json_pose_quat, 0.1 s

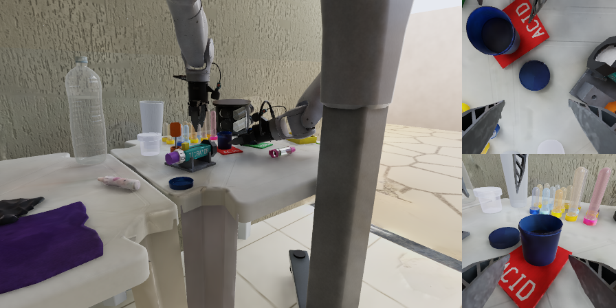R 430 -10 35, 85 40 -34, 43 -90 0, 69. L 493 110 92, 4 1 -100, -69 72 -2, 77. Camera -316 613 254, 75 -61 -27, -63 -78 -1
{"right": {"position": [0.430, -0.010, 0.035], "rotation": [0.125, -0.798, -0.179, -0.562], "gripper": 0.069}, "left": {"position": [0.493, 0.110, 0.092], "rotation": [0.021, -0.371, 0.928, -0.005], "gripper": 0.077}}

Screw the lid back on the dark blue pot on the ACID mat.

{"right": {"position": [0.431, -0.010, 0.036], "rotation": [0.124, -0.799, -0.177, -0.562], "gripper": 0.070}, "left": {"position": [0.486, 0.097, 0.058], "rotation": [0.003, -0.418, 0.908, 0.001], "gripper": 0.078}}
